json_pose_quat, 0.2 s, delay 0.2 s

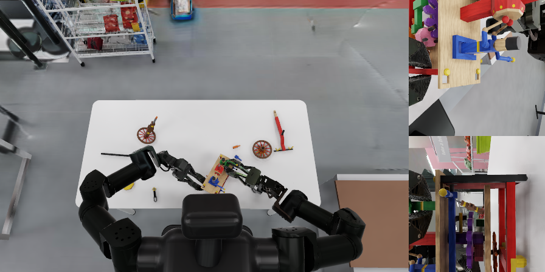R 378 -77 137, 49 87 -11, -87 49 0, 13. L 284 17 62, -43 -75 -50, -87 49 0, 8. Camera 29 1 1346, 37 1 -93, 1 -100 -1
{"right": {"position": [0.378, -0.077, 0.137], "rotation": [0.577, -0.377, 0.642, 0.337], "gripper": 0.013}, "left": {"position": [0.284, 0.017, 0.062], "rotation": [0.434, 0.436, -0.748, 0.251], "gripper": 0.008}}

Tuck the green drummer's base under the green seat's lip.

{"right": {"position": [0.377, -0.079, 0.134], "rotation": [0.606, -0.359, 0.614, 0.355], "gripper": 0.000}, "left": {"position": [0.285, 0.017, 0.062], "rotation": [0.434, 0.436, -0.747, 0.252], "gripper": 0.000}}
